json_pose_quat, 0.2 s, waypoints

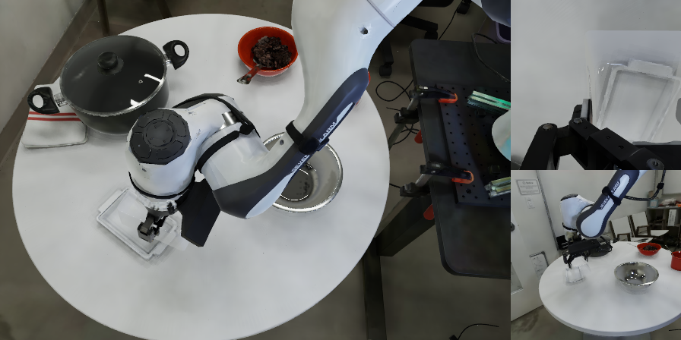R 731 206 97, 18 -7 -98, 35 94 0, 82. Camera 539 467 814, 3 -46 -89, -100 -7 1
{"arm": {"position": [0.731, 0.206, 0.097], "rotation": [0.096, 0.176, 0.979, -0.019], "gripper": 0.082}}

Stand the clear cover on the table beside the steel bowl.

{"arm": {"position": [0.689, 0.216, 0.097], "rotation": [0.097, 0.176, 0.979, -0.021], "gripper": 0.042}}
